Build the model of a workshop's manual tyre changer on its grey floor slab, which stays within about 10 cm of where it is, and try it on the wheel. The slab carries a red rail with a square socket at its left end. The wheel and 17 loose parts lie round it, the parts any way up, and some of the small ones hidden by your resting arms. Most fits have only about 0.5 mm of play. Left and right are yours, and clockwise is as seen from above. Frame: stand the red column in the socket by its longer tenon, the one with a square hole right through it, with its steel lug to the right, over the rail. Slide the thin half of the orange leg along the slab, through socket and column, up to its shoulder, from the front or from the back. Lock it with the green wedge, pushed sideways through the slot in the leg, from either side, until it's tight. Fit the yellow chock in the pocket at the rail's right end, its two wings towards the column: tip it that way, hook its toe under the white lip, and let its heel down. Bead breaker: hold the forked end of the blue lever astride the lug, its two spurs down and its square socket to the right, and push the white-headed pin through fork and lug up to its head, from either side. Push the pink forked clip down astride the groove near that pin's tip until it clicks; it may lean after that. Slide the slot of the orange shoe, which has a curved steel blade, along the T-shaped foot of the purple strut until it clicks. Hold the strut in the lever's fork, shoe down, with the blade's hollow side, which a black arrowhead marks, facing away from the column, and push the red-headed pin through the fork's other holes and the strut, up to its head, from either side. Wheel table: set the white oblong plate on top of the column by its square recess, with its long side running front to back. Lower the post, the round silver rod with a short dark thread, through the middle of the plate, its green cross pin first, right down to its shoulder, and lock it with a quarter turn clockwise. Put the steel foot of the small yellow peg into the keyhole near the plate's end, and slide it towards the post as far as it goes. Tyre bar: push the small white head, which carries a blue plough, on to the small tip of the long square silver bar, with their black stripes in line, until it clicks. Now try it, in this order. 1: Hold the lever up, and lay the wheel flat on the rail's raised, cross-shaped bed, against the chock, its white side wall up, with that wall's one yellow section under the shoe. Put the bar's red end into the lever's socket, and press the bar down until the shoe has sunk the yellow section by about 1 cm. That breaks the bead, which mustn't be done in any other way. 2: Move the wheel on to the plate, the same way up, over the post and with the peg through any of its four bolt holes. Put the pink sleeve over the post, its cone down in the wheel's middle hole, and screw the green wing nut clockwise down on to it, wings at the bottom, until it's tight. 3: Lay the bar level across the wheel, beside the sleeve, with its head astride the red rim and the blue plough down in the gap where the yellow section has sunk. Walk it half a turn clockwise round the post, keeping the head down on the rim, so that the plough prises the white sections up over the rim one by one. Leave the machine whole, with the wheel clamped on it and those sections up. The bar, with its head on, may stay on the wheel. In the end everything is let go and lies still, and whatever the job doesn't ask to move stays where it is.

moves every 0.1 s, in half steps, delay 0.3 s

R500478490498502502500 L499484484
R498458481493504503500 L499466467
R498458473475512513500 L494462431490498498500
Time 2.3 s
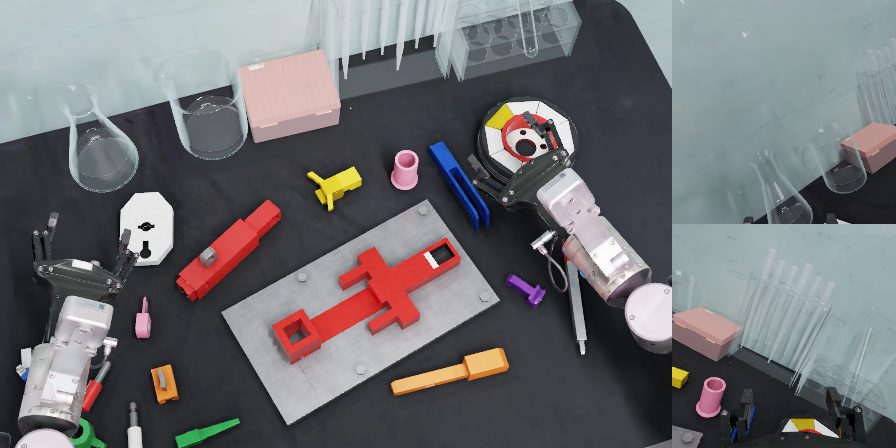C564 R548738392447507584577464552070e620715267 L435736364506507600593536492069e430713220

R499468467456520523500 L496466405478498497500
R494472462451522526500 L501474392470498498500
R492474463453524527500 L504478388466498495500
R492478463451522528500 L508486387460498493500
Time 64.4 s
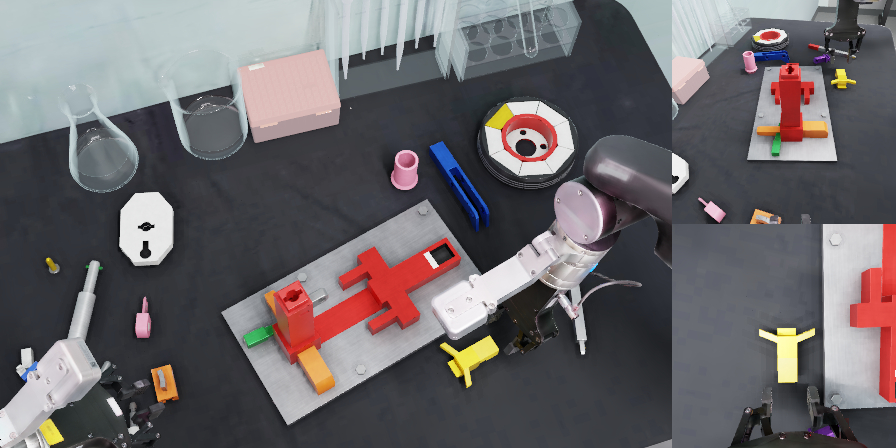C564 R548762341477596486450501587034e622672304 L454746319562562548558505418021e400658226

R497520497e490494508
R498512498500500498466e492492507
R502502502500498498466
R499498504500500500479
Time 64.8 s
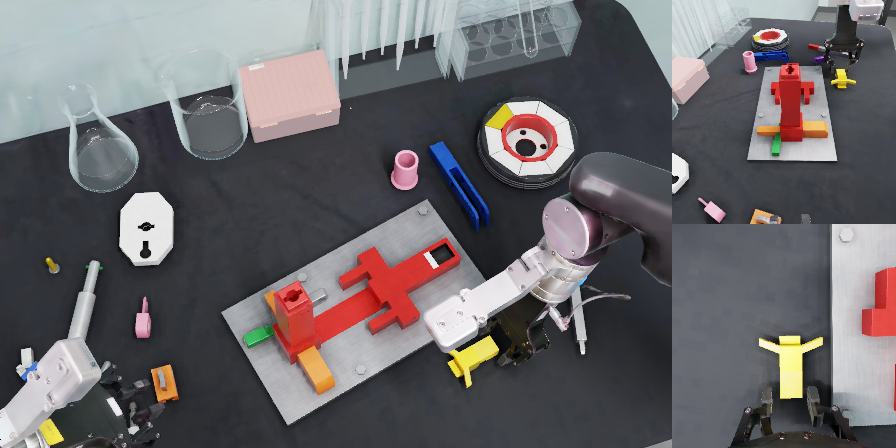C564 R547767340477596486451501587034e621674304 L454746319562562548558505418021e400658226

R499498504500500500481
R498498502502500500481
R498498502502500500481
R500488502
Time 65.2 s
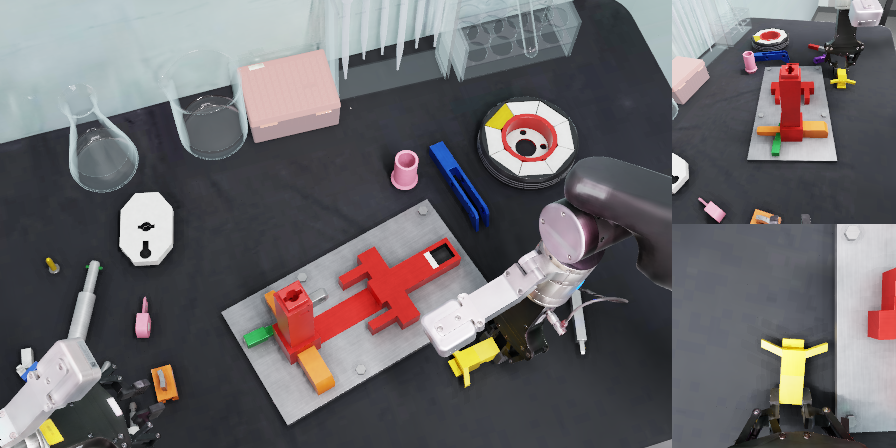C564 R547767340478597486450502587020e620673305 L454746319562562548558505418021e400658226

R502478502
R500448502
R500424502
R497446505
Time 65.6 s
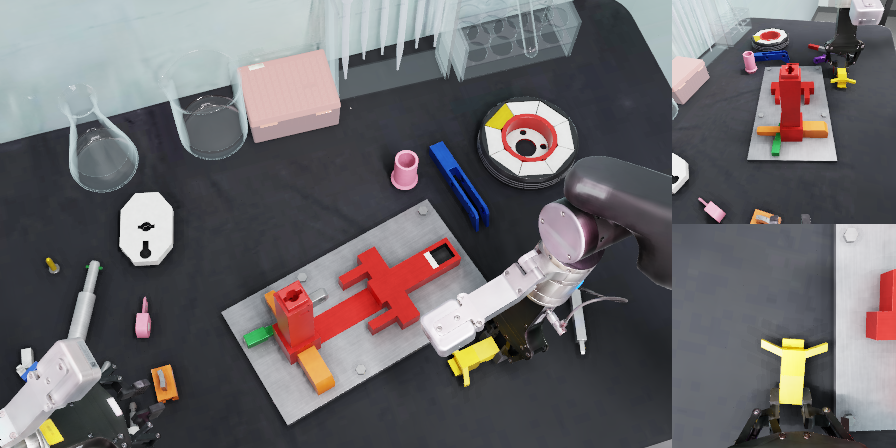C564 R547765340478597486450501587020e621672305 L454746319562562548558505418021e400658226

R497482503
hold
Re497490503
Re497490503
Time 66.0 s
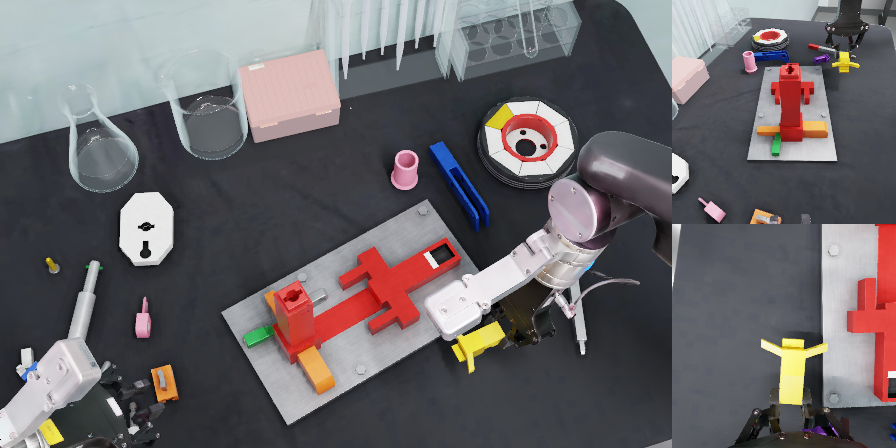C564 R547756341478597486450501587020e622668304 L454746319562562548558505418021e400658226

hold
hold
hold
hold
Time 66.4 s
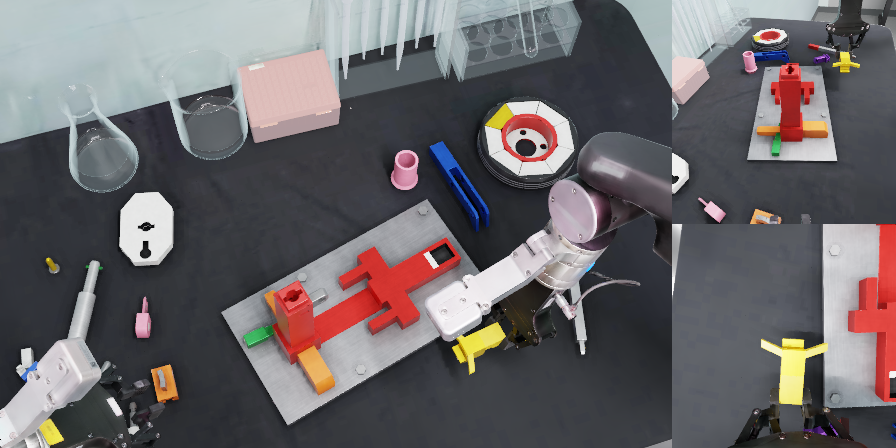C564 R547756340478597486450501587020e622668305 L454746319562562548558505418021e400658226

hold
hold
hold
R495484522497498493490
R491468541497496487490
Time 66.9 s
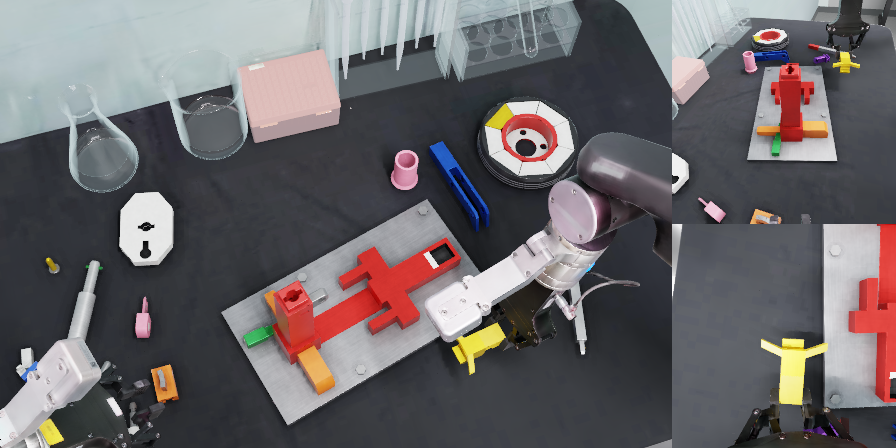C564 R547756340478597486450501587020e622667305 L454746319562562548558505418021e400658226

R477464585509494469490
R475470613516490452490
R465478613531490450490e340448547
R470488608543494452490e354452524
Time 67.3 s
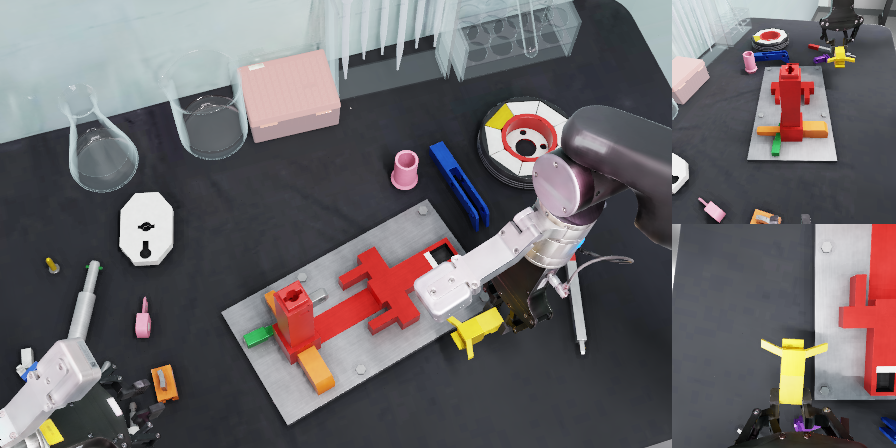C564 R547752349491599486449508586020e610664310 L454746319562562548558505418021e400658226

R485506577534494464490
R490524547525496479490
R500522518512500490490
R500512500e488498499
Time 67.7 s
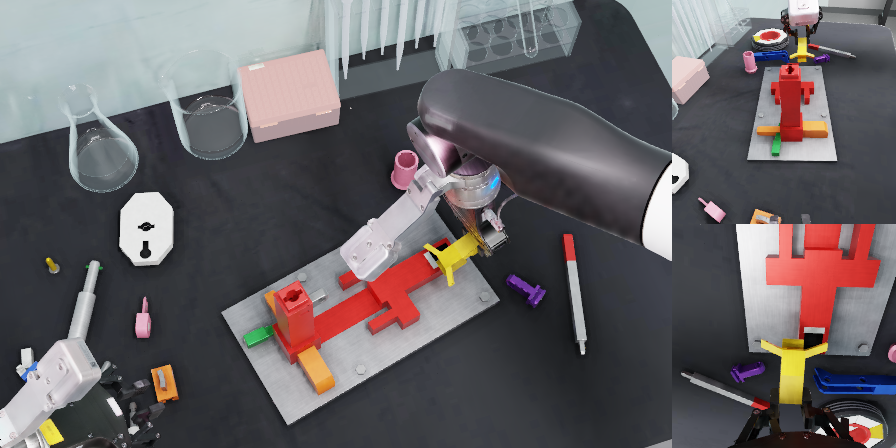C564 R541750369522597510446504584020e586658317 L454746319562562548558505418021e400658226

Re494492501
R501498504
R501498504
hold
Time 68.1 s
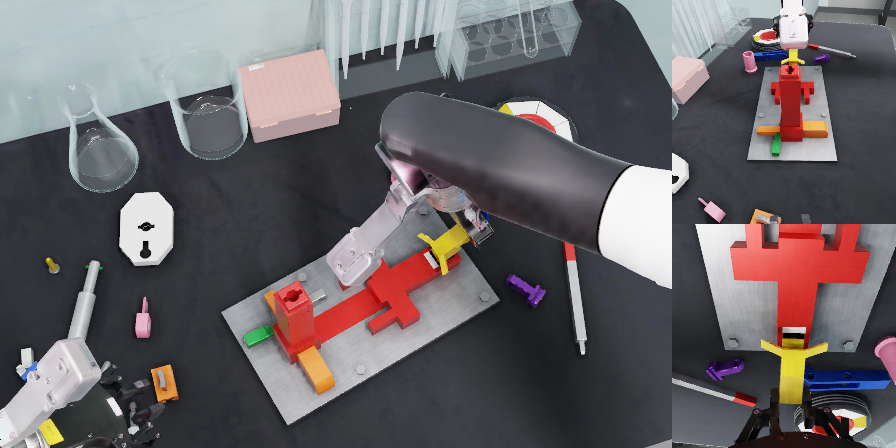C564 R541753371526595515446502584020e581659317 L454746319562562548558505418021e400658226

hold
hold
R500500500498498498490
R500498500499498496490
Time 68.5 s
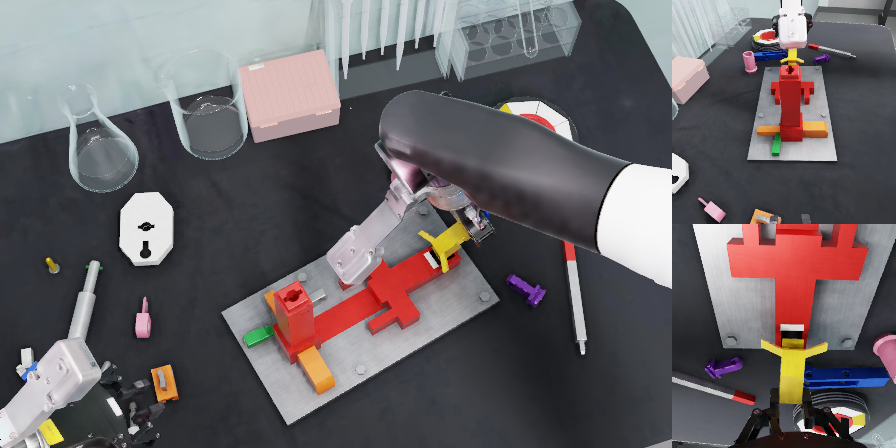C564 R541752372526595515446502584020e580658317 L454746319562562548558505418021e400658226

R498502500
R500504500e484484499
R500506500e482482498
R503500505
R502502502
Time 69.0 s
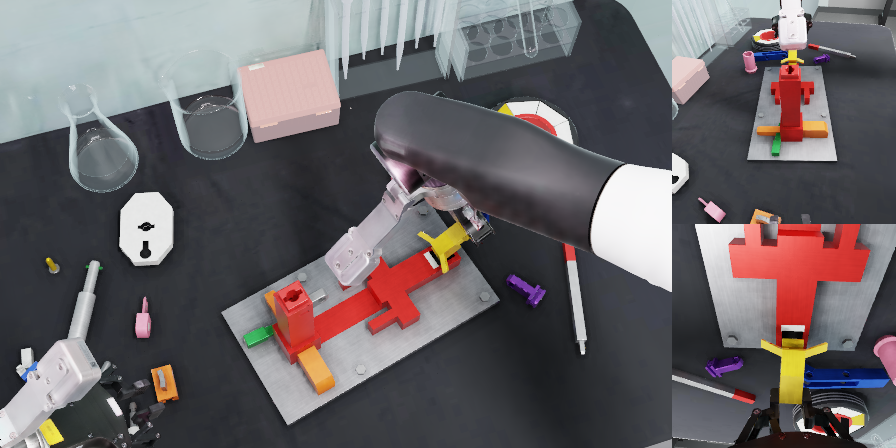C564 R540753371527595514446503584020e578658317 L454746319562562548558505418021e400658226

R500504500
R498506500
R498508498e484492499
R498506498e484490499
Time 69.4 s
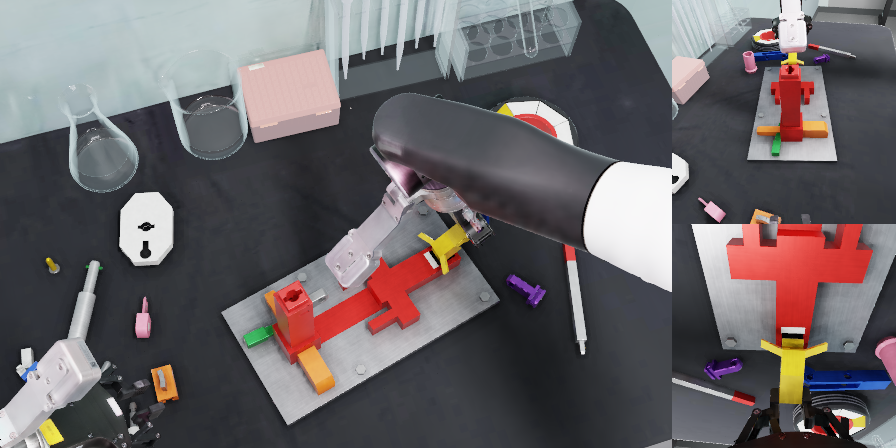C564 R541753372528595515446503584020e577656316 L454746319562562548558505418021e400658226

R500500500500500500490
hold
hold
hold
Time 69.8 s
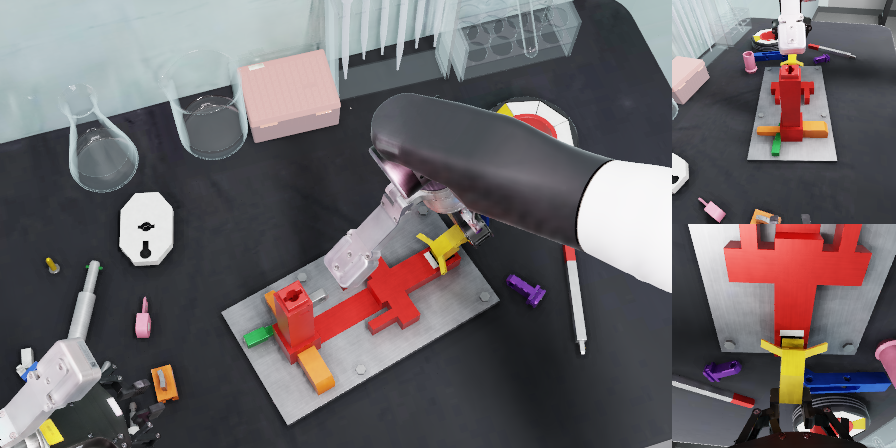C564 R540754372527595515446502584020e575655316 L454746319562562548558505418021e400658226

hold
R500498500
R500496500
R500494500
R500492502
R500490502
R502490502
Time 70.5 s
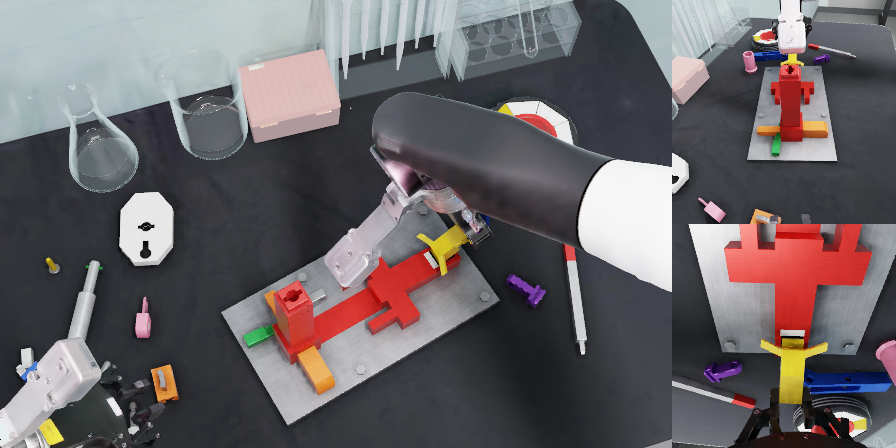C564 R540754372527595514446503584020e576654316 L454746319562562548558505418021e400658226

R502492502500498498490
R500494500499496496490
R500498502
R499502504
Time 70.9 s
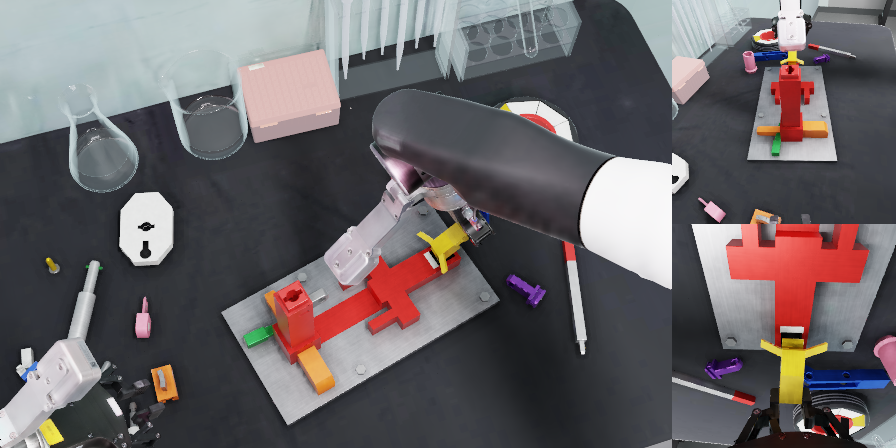C564 R540753372528595514446503584020e576654316 L454746319562562548558505418021e400658226

R500504502
R500506500
R500506502
R500506502
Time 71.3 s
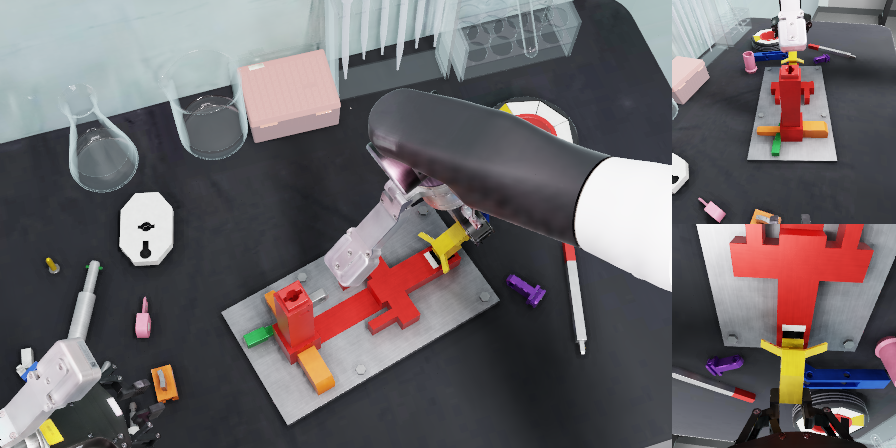C564 R540753372529595514445504583020e575654316 L454746319562562548558505418021e400658226

R500506502
R500504502
R500504502
R500504500
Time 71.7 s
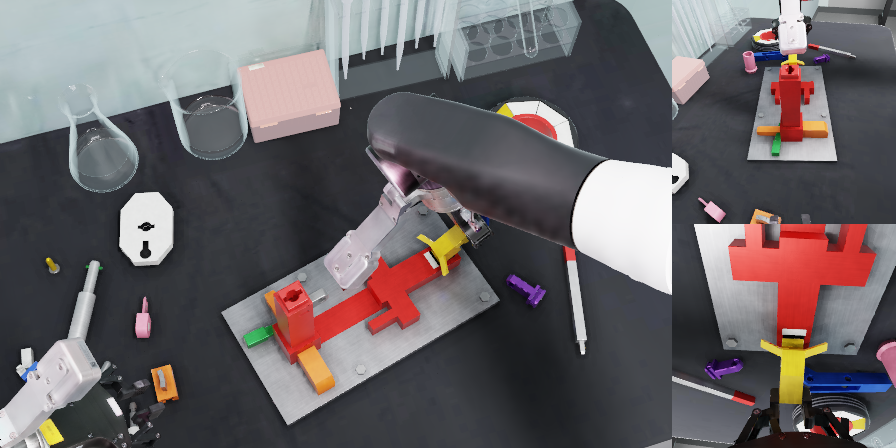C564 R540754372529595514445504583020e574655316 L454746319562562548558505418021e400658226

R500504500
R500504500
R500506500
R500506500
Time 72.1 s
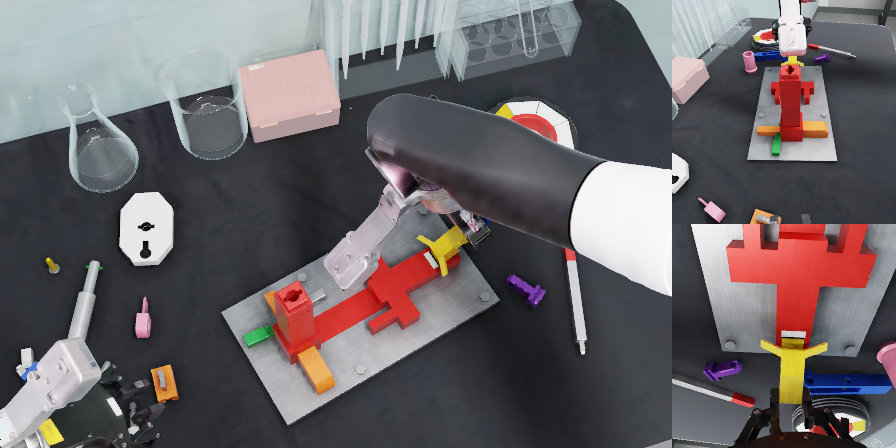C564 R540755372529595514445504583020e574655316 L454746319562562548558505418021e400658226

R500506500
R500504500
R498504500
R498504500
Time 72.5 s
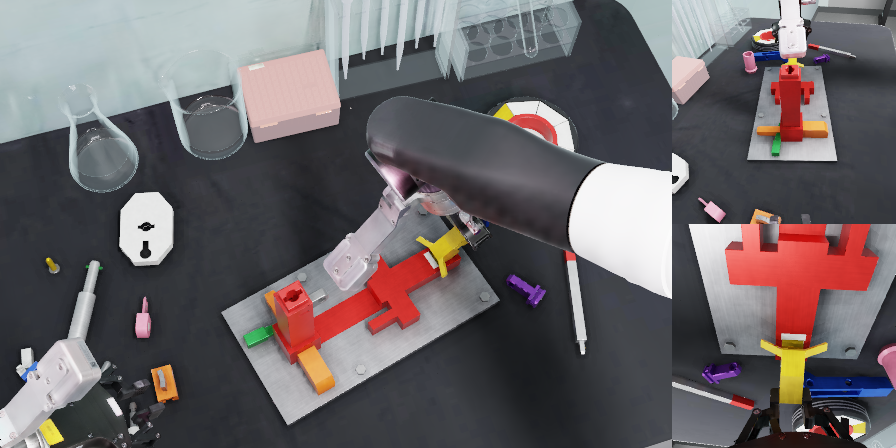C564 R540756372529595514445504583020e574656316 L454746319562562548558505418021e400658226

R497502497
R497502497
R497502497
R498502498500500502490
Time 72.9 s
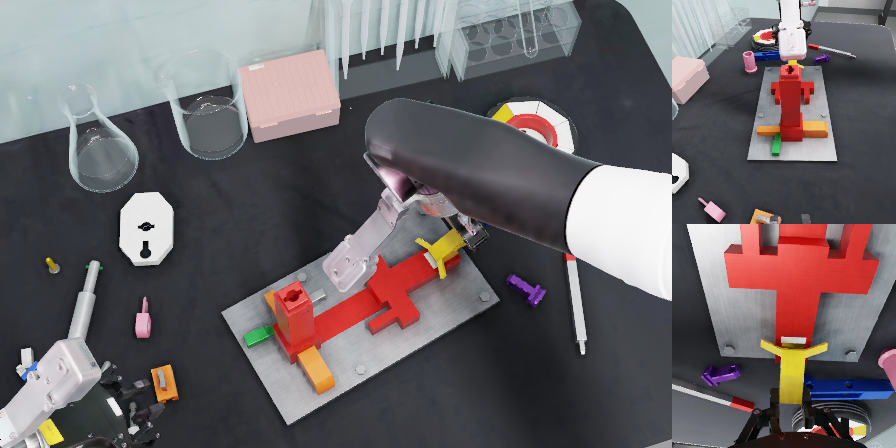C564 R540756372529595514445504583020e573656316 L454746319562562548558505418021e400658226

R498502500
R498502500497500503490
R498504500494500507490
R502506500494500511490
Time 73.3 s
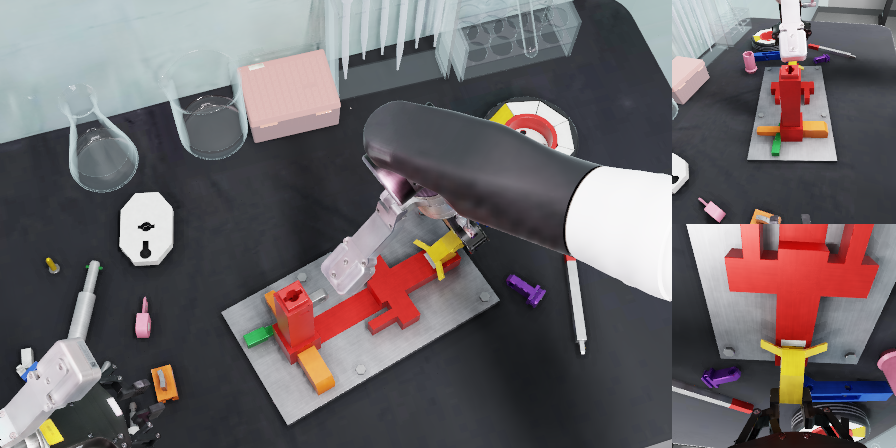C564 R539756371528595515445504583020e574656316 L454746319562562548558505418021e400658226

R504506501493500515490
R504506501493502515490
R502506500493502513490
R502506500491500512490
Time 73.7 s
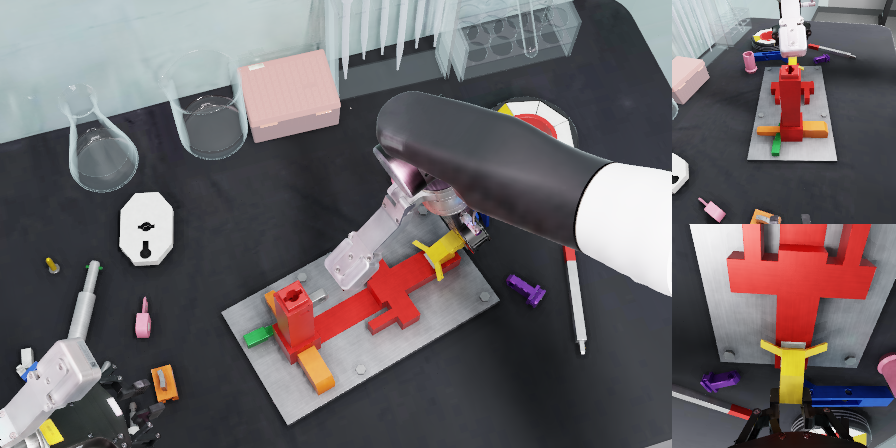C564 R539757371523597511444504583020e576657316 L454746319562562548558505418021e400658226

R502508500491500512490
R504508501491502512490e510498500
R504508501491500514490e510498500
R505506503493500513490
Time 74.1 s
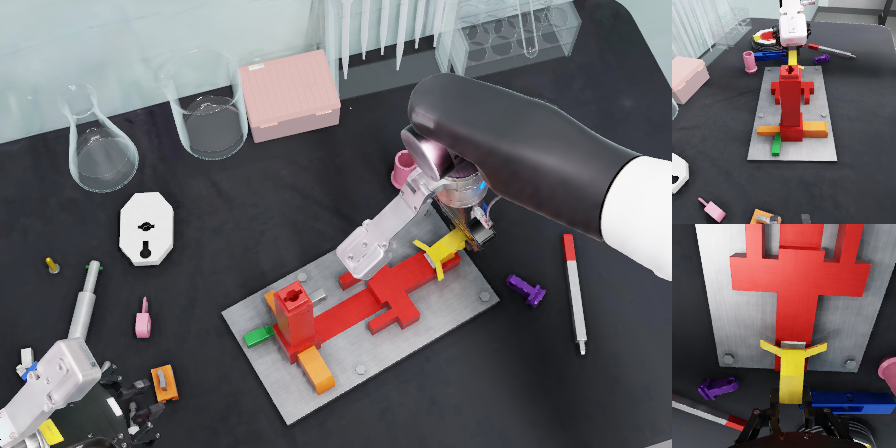C564 R540758372513599505444503583020e580658317 L454746319562562548558505418021e400658226

R503506503493500515490
R504508501491500514490
R504508501491502514490
R504508501491502514490
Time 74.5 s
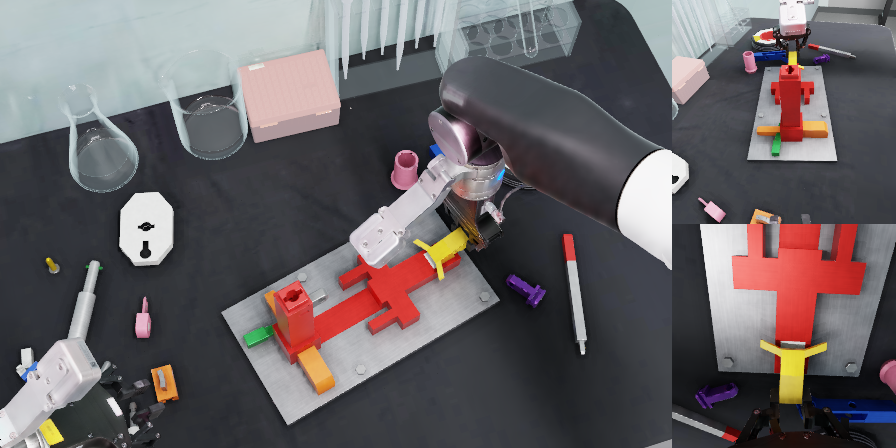C564 R540760372503600499443502582020e582659317 L454746319562562548558505418021e400658226

R504508501493502513490
R504508501494500511490
R502506500494500511490
R502508500494502511490
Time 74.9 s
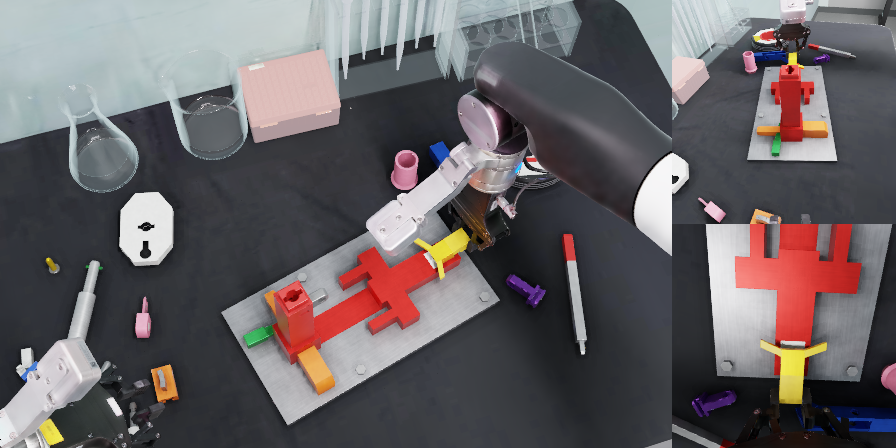C564 R540761372494600494444502583020e585662317 L454746319562562548558505418021e400658226

R502508500494500511490
R502508500494500511490e492510498
R502508500494502511490e490510500
R503508503494500509490
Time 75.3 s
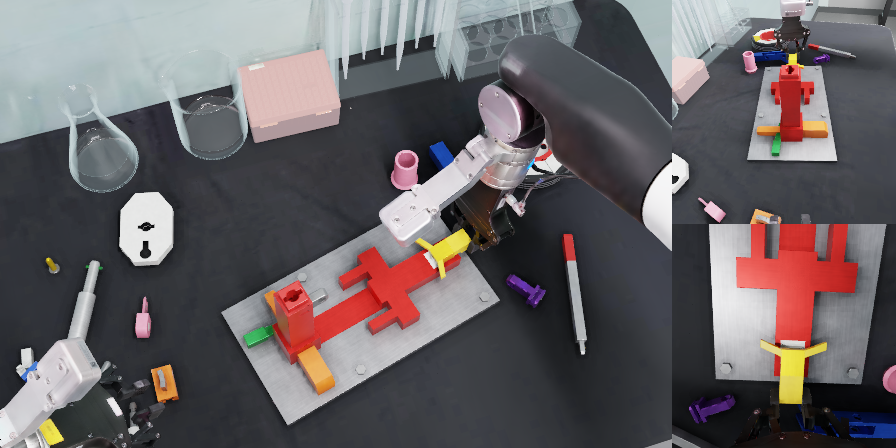C564 R541762372486598489443501582020e585665316 L454746319562562548558505418021e400658226

R502506500
R502504500
hold
hold
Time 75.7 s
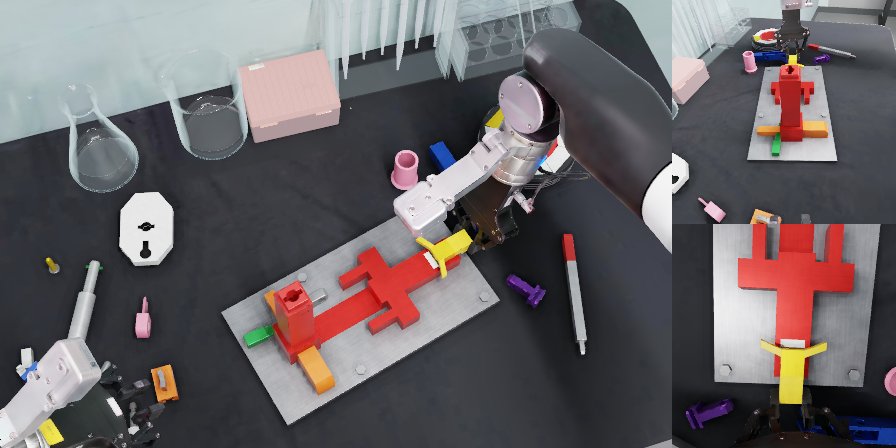C564 R541763372480597485444501583020e584667316 L454746319562562548558505418021e400658226

R500502500500500500514
R500502500500500500508
R500502500500500500505
hold
hold
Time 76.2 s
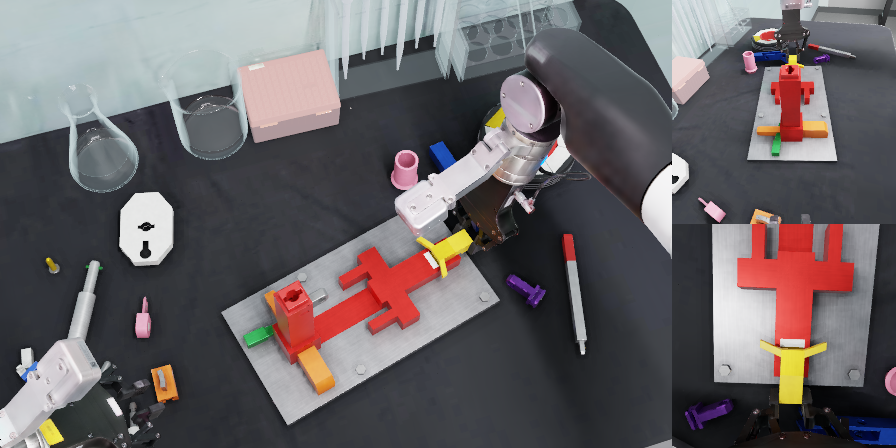C564 R541764372480597485444502583028e584667316 L454746319562562548558505418021e400658226

hold
R500494502
R502490502
R502486502
R503484503
R507470506
R510458508
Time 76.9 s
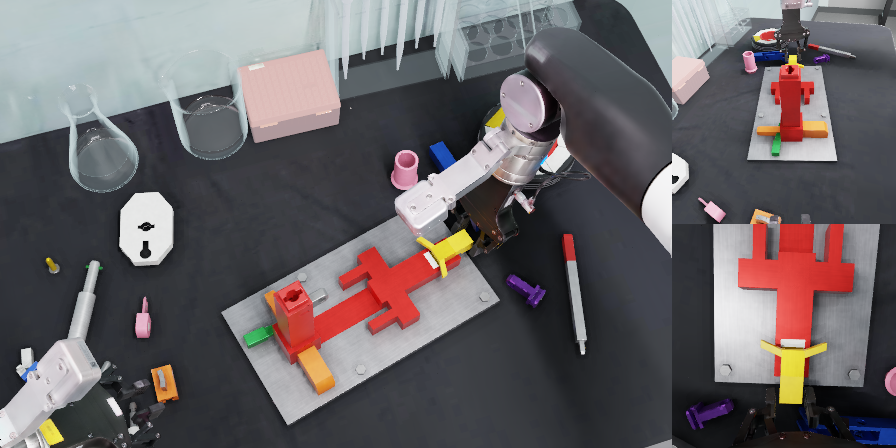C564 R541762372480597485444501583027e584666316 L454746319562562548558505418021e400658226

R507454514504492499500
R505456513509486498500
R503470515517466496500
R504482519526450493500
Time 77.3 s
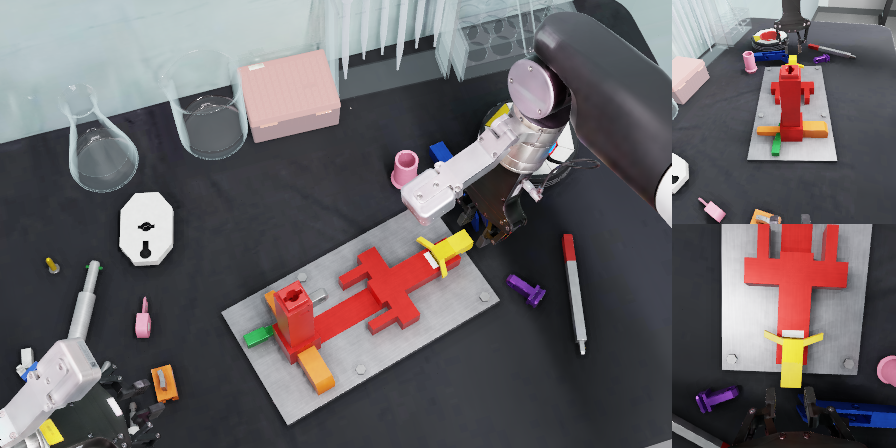C564 R542756374481597485442501581027e586662316 L454746319562562548558505418021e400658226

R503490515528444492506
R503492513526444491506
R503494513526444491500
R501498515526444493500
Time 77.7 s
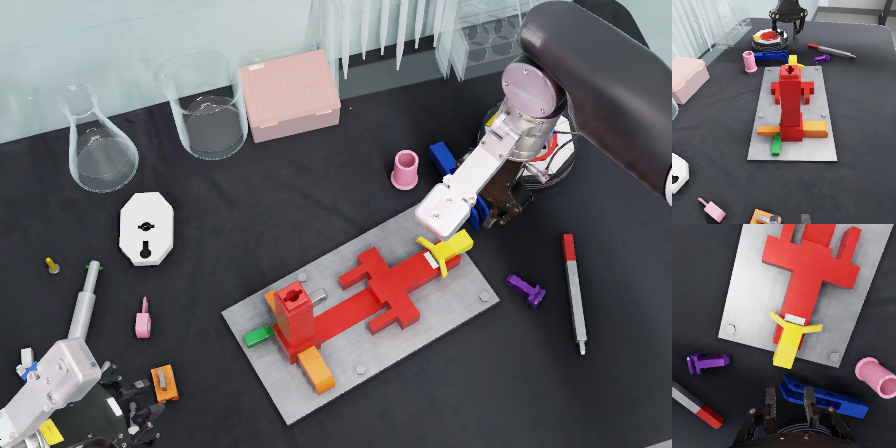C564 R543752377488599497419492558029e588655317 L454746319562562548558505418021e400658226

R503500513526446493500e533492497
R503502513528446492500e540500494
R494506509526446495500
R496508509524444495500
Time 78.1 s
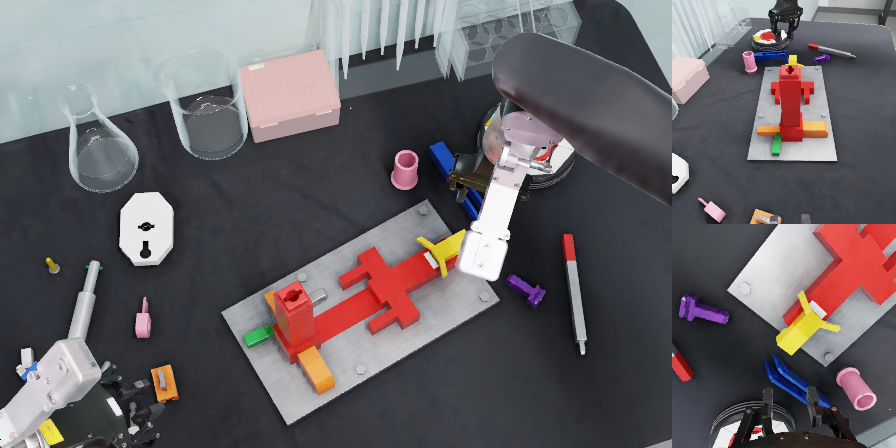C564 R544752381493599514402491517032e591650316 L454746319562562548558505418021e400658226

R501512515526444493500
R503518515526446491500e534518495
R500532510517464496500e523536499
R494546507506484501500
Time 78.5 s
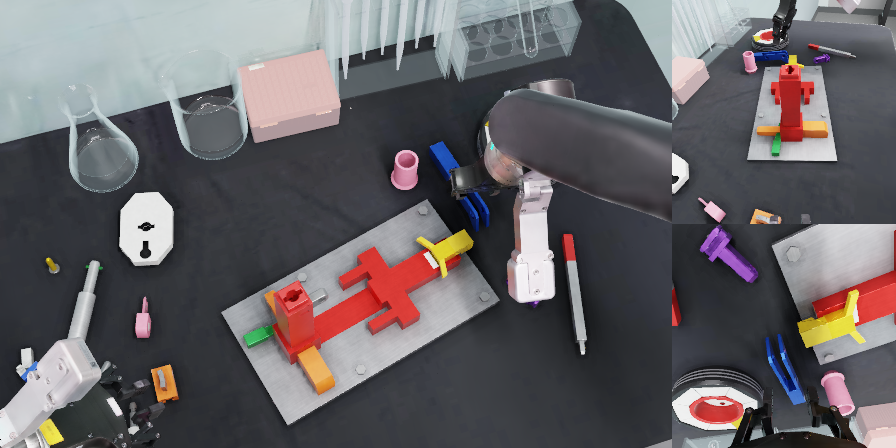C564 R543754385488594531404496473032e596651315 L454746319562562548558505418021e400658226

R499530506502494498500
R500510502
hold
hold
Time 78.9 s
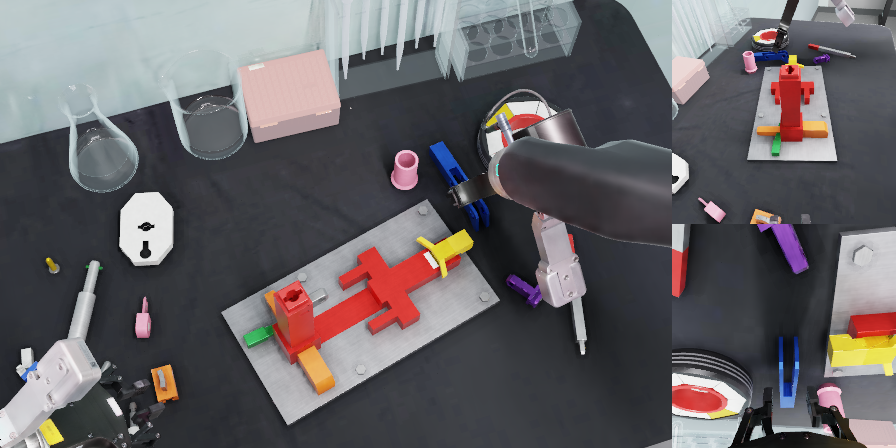C564 R543760387484592536410502456032e599654315 L454746319562562548558505418021e400658226

hold
R498518508
R497538516502498500500
R497536512
R499526506
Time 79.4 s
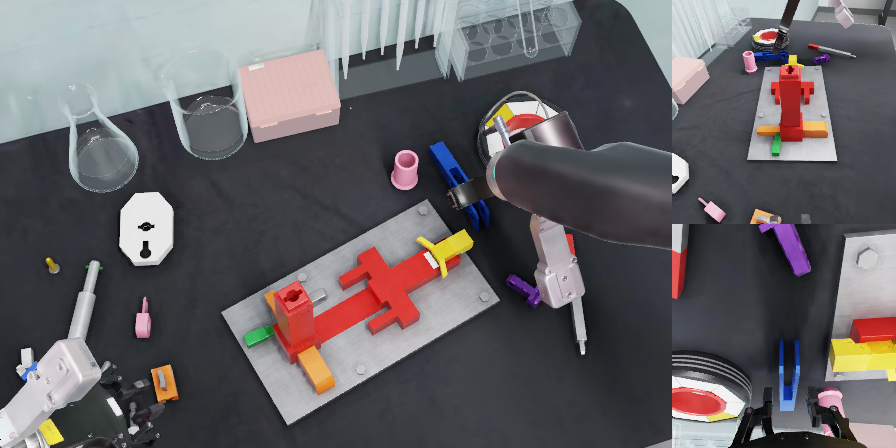C564 R542761388484592536410502456032e597656315 L454746319562562548558505418021e400658226

R496516507e498526500
R497516505e500528498
R500512502500502502468
R500506500500502500468
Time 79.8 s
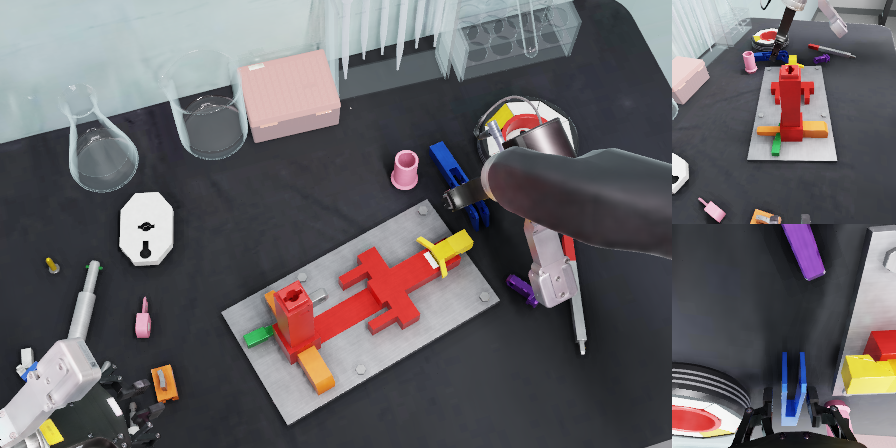C564 R542766390484592537411503455032e594660316 L454746319562562548558505418021e400658226

R500500500500500500481
R500500500500500500483
R500500500500500500483
R500500500500500500483
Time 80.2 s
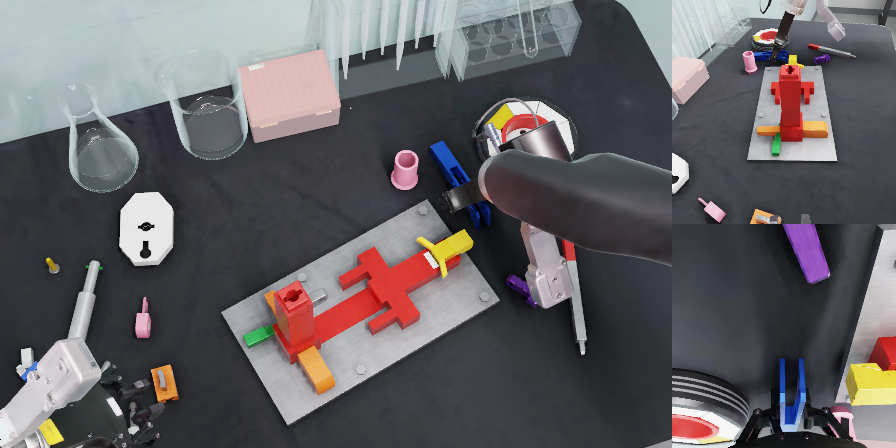C564 R541768390484592537411503455018e594663316 L454746319562562548558505418021e400658226

R500490500
R500480500
R500446502
R497420503
R496440507
R497476505
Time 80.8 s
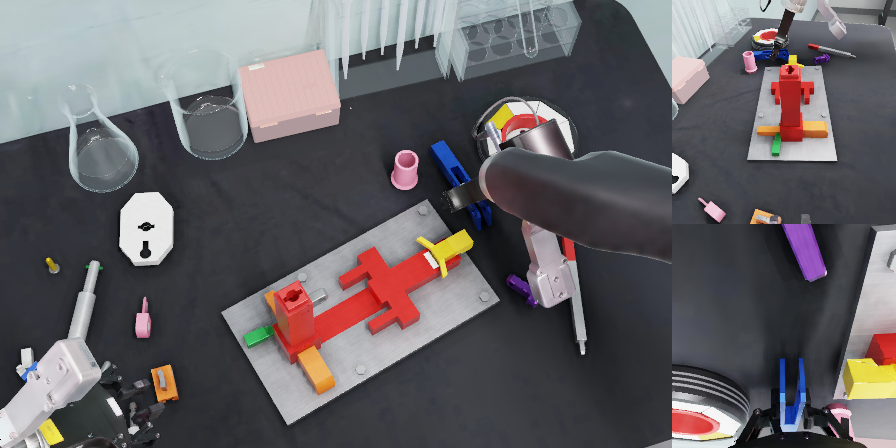C564 R542764389485592536411503455018e596661316 L454746319562562548558505418021e400658226

hold
hold
hold
R517490485500504502490
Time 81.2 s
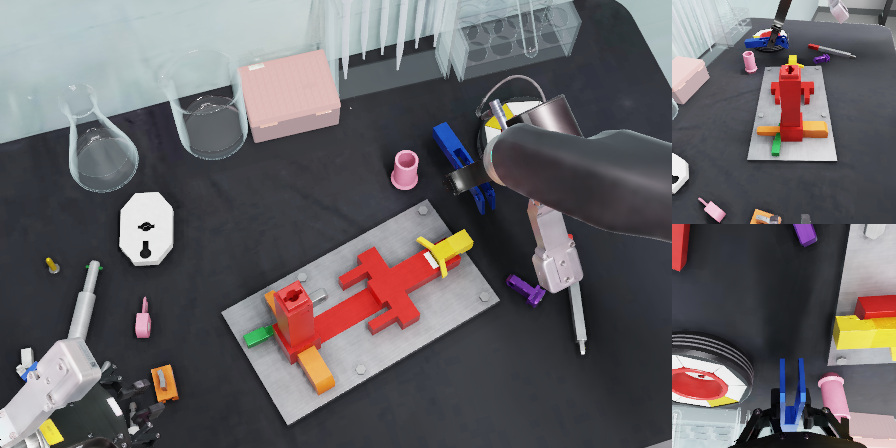C564 R541757390484592537411503455018e600656315 L454746319562562548558505418021e400658226

R535482471500508502490
R549486462500514500490
R552494456500520500490
R553500452500522502490
R535500471500514502490
R535502471500514502490
